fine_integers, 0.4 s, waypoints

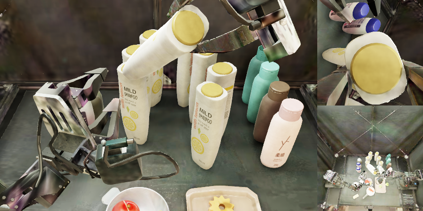R 36 -39 399, 26 72 -64, 49 47 73, 40. L 66 73 285, 90 -42 6, 3 21 98, 52. Camera -303 -12 577, 75 2 -66, 1 -100 -1
3602,-3876,39947,9072,26860,13211,4001,6564,7281,28509,12204,9650,7409,5220

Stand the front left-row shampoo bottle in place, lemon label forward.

6003,-827,33785,7715,21995,18385,0,6576,7307,28493,12215,9640,7425,5220
